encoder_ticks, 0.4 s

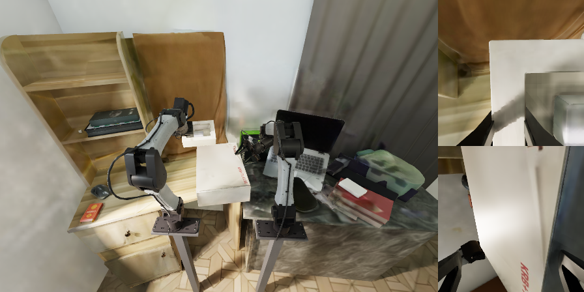R joints 3 113 85 -73 -56 -11, 329 -72 150, -14 83 -54, 8 -54 -84, 91. L joints -6 73 80 -54 -12 -12, 344 232 299, 69 14 -71, 19 -98 -1, 21. Camera -405 -8 742, 82 7 -57, 6 -100 -3
2086,3331,3017,1220,1406,1918,91,1979,2876,2962,1434,1907,1915,21

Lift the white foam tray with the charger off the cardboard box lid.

2086,3331,3022,1219,1405,1918,90,1979,2860,2966,1436,1903,1910,0
